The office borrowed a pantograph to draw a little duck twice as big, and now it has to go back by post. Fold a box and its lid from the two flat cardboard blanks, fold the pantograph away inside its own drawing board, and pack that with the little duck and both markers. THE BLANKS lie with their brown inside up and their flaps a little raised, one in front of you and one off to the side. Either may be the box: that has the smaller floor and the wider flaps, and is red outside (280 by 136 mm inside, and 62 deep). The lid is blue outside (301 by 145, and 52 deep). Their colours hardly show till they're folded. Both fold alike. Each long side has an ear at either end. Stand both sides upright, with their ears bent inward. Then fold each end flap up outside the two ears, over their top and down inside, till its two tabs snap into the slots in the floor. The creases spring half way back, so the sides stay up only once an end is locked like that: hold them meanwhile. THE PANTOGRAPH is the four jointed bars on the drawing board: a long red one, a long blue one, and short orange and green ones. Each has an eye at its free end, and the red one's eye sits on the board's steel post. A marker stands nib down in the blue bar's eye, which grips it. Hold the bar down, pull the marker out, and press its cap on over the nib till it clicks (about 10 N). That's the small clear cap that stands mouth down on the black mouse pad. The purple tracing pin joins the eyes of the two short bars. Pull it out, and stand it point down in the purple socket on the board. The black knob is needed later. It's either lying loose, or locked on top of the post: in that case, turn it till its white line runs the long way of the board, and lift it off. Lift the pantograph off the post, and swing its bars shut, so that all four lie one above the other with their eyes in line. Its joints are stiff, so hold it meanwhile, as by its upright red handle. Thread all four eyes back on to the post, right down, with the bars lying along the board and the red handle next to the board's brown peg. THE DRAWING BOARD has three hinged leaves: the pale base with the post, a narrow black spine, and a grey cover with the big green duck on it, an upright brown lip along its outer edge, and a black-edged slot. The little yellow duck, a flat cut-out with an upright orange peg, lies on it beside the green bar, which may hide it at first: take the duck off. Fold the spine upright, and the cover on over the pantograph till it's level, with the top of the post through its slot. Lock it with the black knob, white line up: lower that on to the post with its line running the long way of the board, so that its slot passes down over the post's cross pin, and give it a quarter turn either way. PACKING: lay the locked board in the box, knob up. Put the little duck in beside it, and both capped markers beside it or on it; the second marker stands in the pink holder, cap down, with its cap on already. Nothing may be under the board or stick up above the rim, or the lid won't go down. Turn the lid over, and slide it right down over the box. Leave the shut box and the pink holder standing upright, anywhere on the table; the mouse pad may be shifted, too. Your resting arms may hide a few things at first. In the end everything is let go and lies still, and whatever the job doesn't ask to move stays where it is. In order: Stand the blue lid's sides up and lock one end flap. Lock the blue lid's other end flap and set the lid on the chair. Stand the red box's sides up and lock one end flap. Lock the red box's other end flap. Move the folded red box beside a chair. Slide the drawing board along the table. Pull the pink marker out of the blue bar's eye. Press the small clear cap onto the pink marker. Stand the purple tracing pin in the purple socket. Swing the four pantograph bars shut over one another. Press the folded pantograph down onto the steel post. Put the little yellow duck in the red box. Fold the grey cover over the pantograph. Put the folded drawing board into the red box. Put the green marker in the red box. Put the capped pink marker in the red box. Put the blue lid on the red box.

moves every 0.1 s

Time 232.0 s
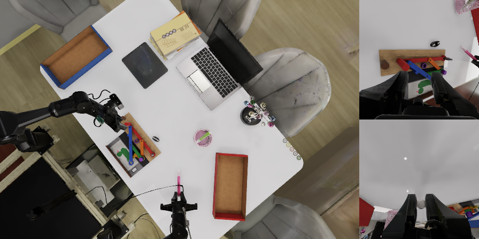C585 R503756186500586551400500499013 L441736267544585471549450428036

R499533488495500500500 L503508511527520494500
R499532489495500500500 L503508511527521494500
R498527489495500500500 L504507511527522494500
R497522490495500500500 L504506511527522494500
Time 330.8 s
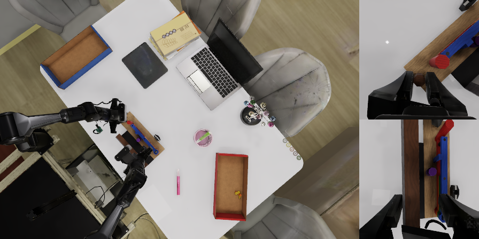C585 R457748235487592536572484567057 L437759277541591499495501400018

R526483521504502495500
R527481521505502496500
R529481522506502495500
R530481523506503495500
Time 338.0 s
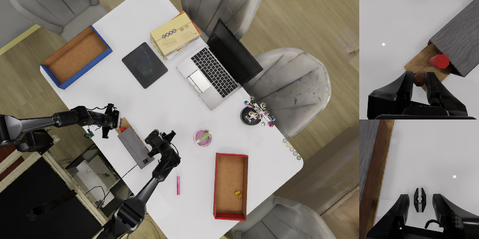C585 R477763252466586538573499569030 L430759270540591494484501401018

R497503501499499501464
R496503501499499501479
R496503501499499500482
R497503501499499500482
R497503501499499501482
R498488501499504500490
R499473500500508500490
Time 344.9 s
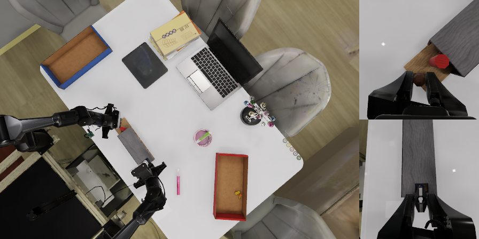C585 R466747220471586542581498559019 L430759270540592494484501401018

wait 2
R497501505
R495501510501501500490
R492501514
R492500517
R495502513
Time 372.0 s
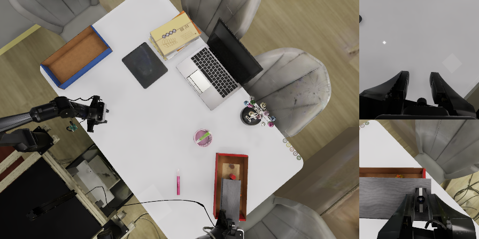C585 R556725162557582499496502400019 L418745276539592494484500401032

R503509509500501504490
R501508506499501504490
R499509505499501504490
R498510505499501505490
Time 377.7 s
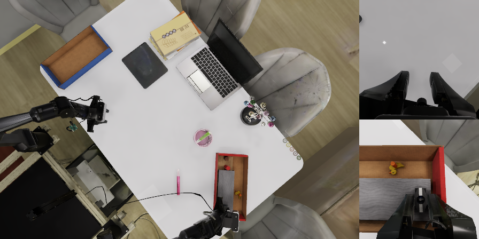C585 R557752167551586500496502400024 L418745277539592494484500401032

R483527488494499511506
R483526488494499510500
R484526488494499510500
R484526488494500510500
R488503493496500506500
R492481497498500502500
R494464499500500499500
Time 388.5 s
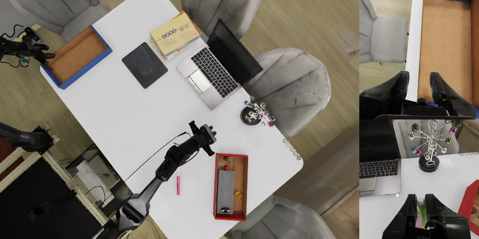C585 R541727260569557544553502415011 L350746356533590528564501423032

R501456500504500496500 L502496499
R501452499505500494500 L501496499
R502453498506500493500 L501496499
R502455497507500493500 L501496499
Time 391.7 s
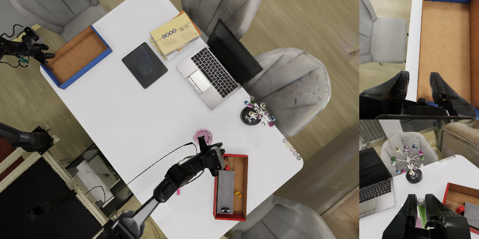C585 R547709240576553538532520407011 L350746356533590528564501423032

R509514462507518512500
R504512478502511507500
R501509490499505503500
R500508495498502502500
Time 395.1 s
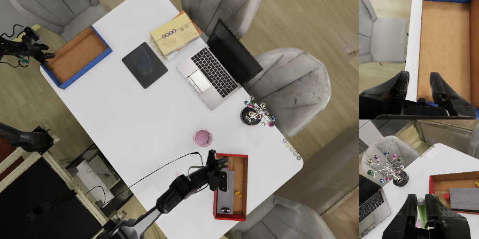C585 R551711224576560526502537407011 L350746356533590528564501423032

R512517447512526518500
R511516449513525518500
R510515450513525518500
R510516449513525518500
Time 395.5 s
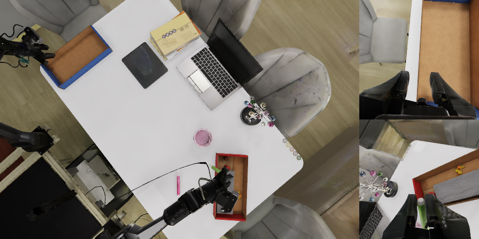C585 R555714208570569516470549418011 L350746355533590528564501423032

R509518449512526519500
R509522450512526519500
R508524452512525520500
R507528453512524521500
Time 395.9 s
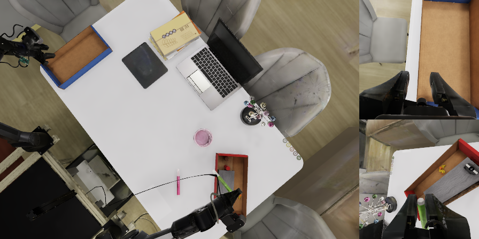C585 R558714192563577510442554439011 L350746355533590528564501423032

R504537461512524522500
R501545469512525522500
R500553478512525521500
R499556483512525520500
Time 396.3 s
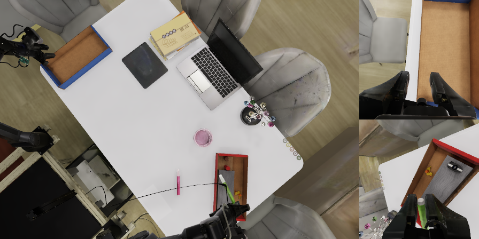C585 R561723182551586507420550466011 L350746355533590528564501423032

R501556485513525519500
R501555485513525519500
R501545487510520515500
R500535489507515512500
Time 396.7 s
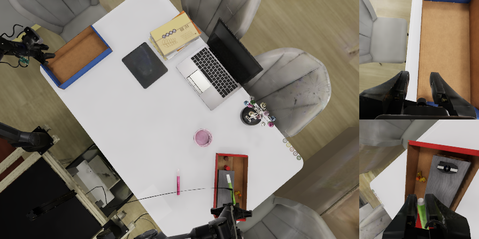C585 R563736178543590507410543494011 L350746355533590528564501423032

R497524494503508509500
R494517497501504508500
R492515498500502508500
R491515498500501508500
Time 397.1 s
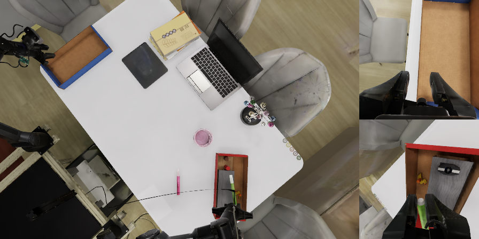C585 R565737177543590508410543499011 L350746355533590528564501423032

R490516498499501508500
R490516498499501508500
R490516498499501508500
R490516498499501508500
R490516498499501508500
R490516498499501508500
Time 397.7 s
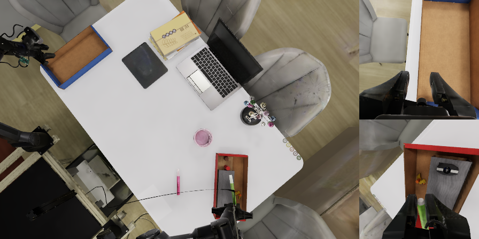C585 R564738177541591508409541500011 L350746355533590528564501423032

R492514498499501507500
R495510499499500504500
R497504499
R498501500
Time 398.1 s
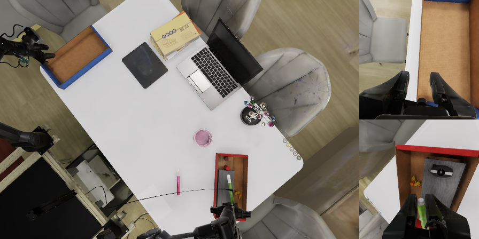C585 R562740177537593507407537500011 L350746355533590528564501423032

hold
hold
hold
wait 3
R500498500
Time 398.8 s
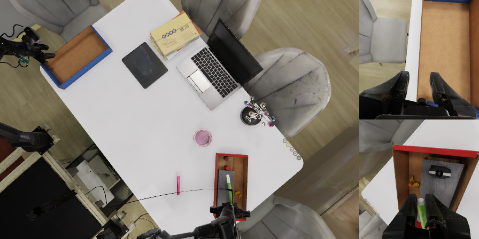C585 R562741177536593507407536500011 L350746355533590528564501423032

R500498500
R501498500
R501498500
R501498500
R501504498500502499509
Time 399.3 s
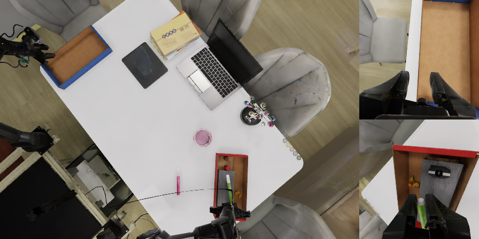C585 R562741177536593507407536500011 L350746355533590528564501423032

R502510496500504498500
R500515495500507498500
R500518493500508499500
R499517495500505499500
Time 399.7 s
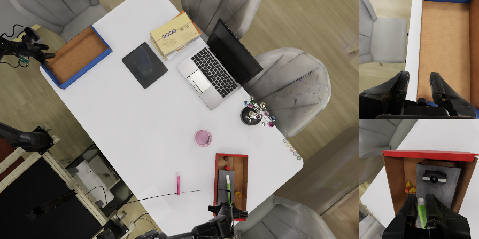C585 R561747175536593505407536506012 L350746355533590528564501423032

R500514498
R501508499
R502503499
R502499499500500498514
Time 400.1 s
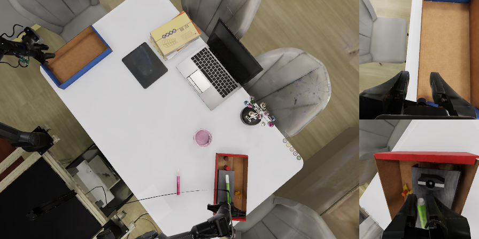C585 R560750175537593505407536507014 L350746355534590528564501423032

R501499499500500499511
R501499499499500499505
hold
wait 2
R498489499
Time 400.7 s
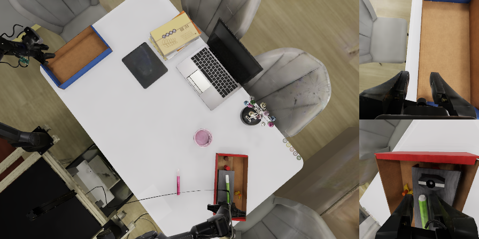C585 R561749175538593505407537507023 L350746355534590528564501423032

R495479499
R489467499499498499500
R485460499499496498500
R487467501497489496500
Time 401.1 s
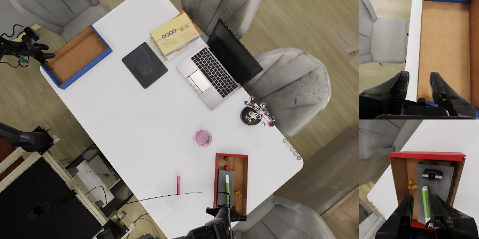C585 R558738174541591505409540505023 L350746355534590528564501423032

R488480504494483496500
R487494506491480499500
R486501508491478500500
R484502509491478501500
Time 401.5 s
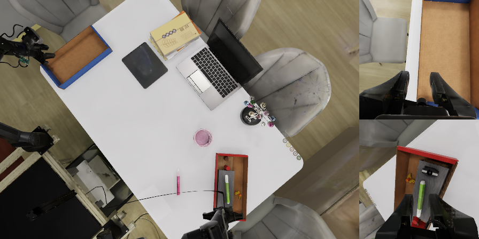C585 R554734175541591506410541483023 L350746355534590528564501423032

R483503509490477501500
R483504509491477502500
R483505510491477502500
R482507510491478502500
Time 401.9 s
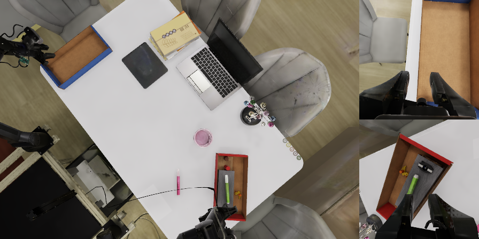C585 R548734177538592506417537458023 L350746355534590528564501423032

R481508510491478502500
R482508510491477502500
R483507509492477502500
R483507509492477502500
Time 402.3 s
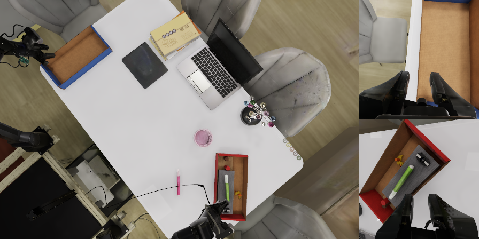C585 R542735179535593507429531436023 L350746355534590528564501423032

R482508509492477502500
R488508508495484502500
R489508508495485502500
R490508507496486502500
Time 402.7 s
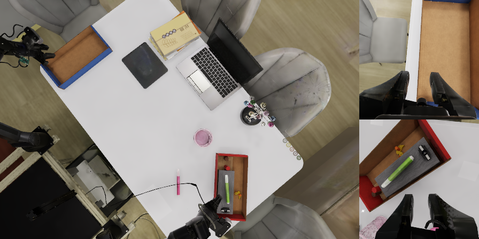C585 R538735180533594507443526422023 L350746355534590528564501423032

R489508507496486502500
R492508506497490502500
R493509506497491502505
R492509507497490502505
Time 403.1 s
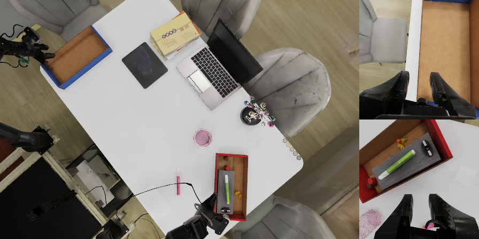C585 R535735181532595507452523415025 L350746355534590528564501423032

R491509507497489502500
R491509507497488502500
R493508506498491502500
R496508505499495502500
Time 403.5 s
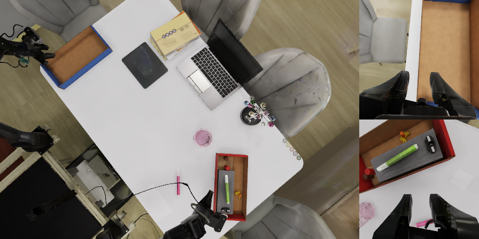C585 R533735182531595508461520410027 L350746355534590528564501423032

R498508504500498502500
R499509504
R499509504
R499509504
R499509504
R499509504
R499508503
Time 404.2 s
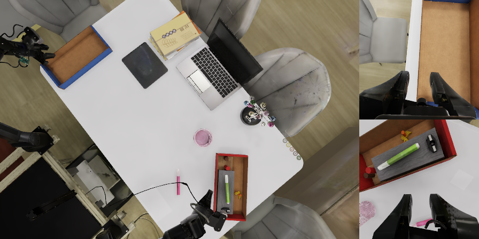C585 R533735182531595508461520410027 L350746355534590528564501423032

R499507502
R499507501
R499505500
R500503500
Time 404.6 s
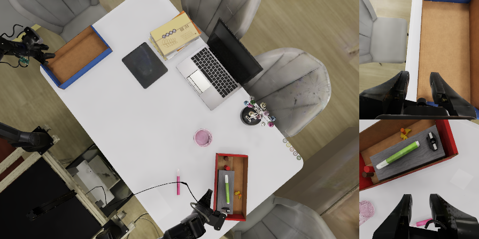C585 R532736183530595508462520410027 L350746355534590528564501423032

R500503500
R500503500
R500503500
R500503500
R500503500
R500503500
R500503500
R500503500
R500502500
hold
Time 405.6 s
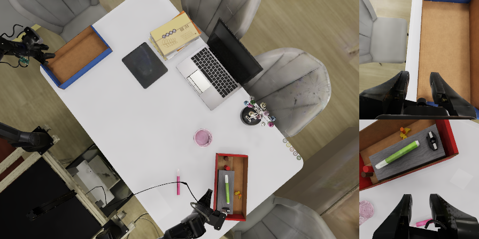C585 R532737183529595508462520410027 L350746355534590528564501423032

hold
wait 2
R495499502497492501500
R490498504495485501500
R486497506493480502500
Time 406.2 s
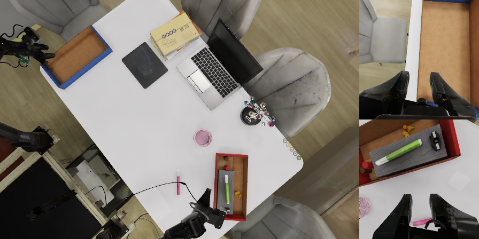C585 R532737183529595508470517406027 L350746355534590528564501423032

R483496506493478503500
R481495506493478503500
R481493506493477502500
R480493505494478501500
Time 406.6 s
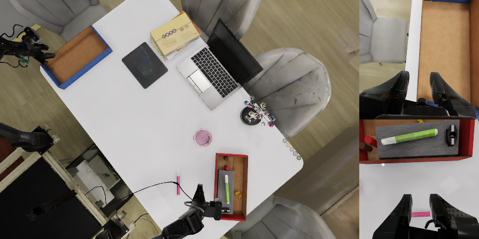C585 R527737186524597508495510401027 L350746355534590528564501423032

R479495504494478502500
R477497503494478502505
R477498504494477502505
R477498504495477502500
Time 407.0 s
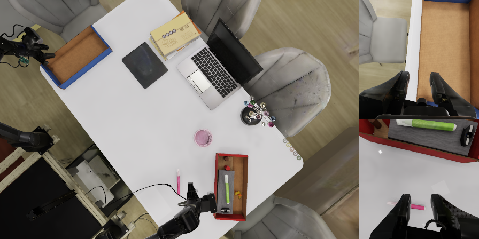C585 R522737188521597509520504402031 L350746355534590528564501423032

R477498504495477502500
R477498504495478502500
R477499504495478502500
R477500504495478502500
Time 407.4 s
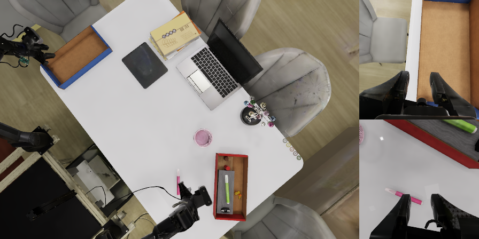C585 R516737190519598509544500410031 L350746355534590528564501423032

R478501504495478503500
R479502504495478503500
R479504503496477503500
R480508502495477504500
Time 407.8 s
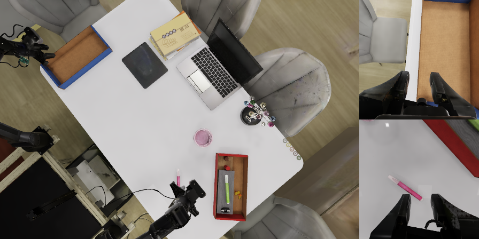C585 R511738192515598509566497425031 L350746355534590528564501423032

R482511502495478505500
R485514502495478505500
R485517501495478506500
R484520500495478507500
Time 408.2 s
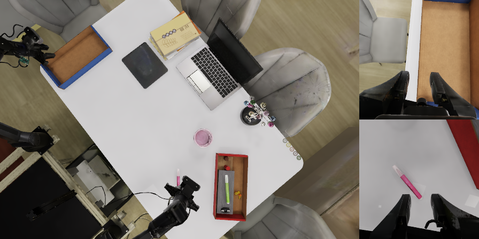C585 R508741193511599508583495444031 L350746355534590528564501423032

R484521499494478508500
R484521499494478508500
R485520499495479508500
R486516498496485508500
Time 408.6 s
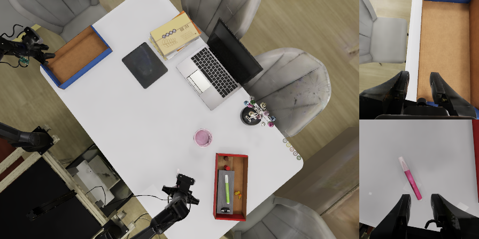C585 R506745193506600506594496465031 L350746355534590528564501423032

R488514500496485506500
R490512501496483505500
R491510500497487505500
R491510500497486505500
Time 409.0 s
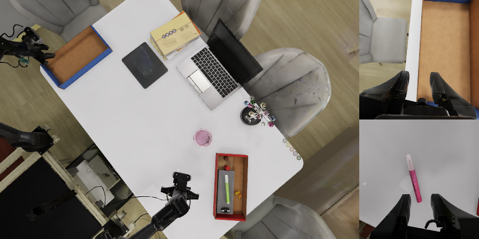C585 R505748194504600505598497482031 L350746355534590528564501423032

R492510500497485504500
R493509500497487504500
R495506501497490502500
R498504501498492501500
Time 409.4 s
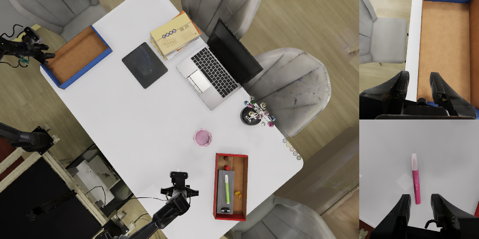C585 R504750195502600504600498495031 L350746355534590528564501423032

R498503501498495501500
R498503499498497502500
R497502498
R497501498
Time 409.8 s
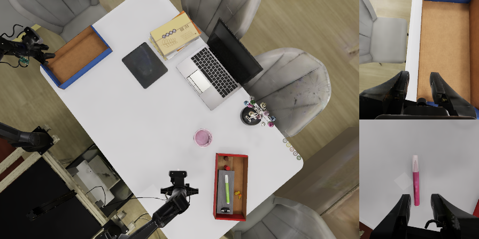C585 R504750196503600504600497499031 L350746355534590528564501423032

R497501498
R497501498
R497502498
R496502497
R496502497
R496501498
R496502498
R496502497
R497501497
R496502498
R496501498
R496502497
R496502497
R496502497
R496501498
R497501498
R497501498
R497501498
R497501498
R497501498
R497501498
R497501498
R497501498
R497501498
R497501498
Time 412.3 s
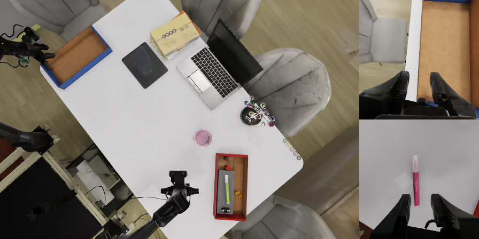C585 R504750196502600504600498499031 L350746355534590528564501423032

R498500498
R498500499
R498500499
R498500499
R498500499
R498500499
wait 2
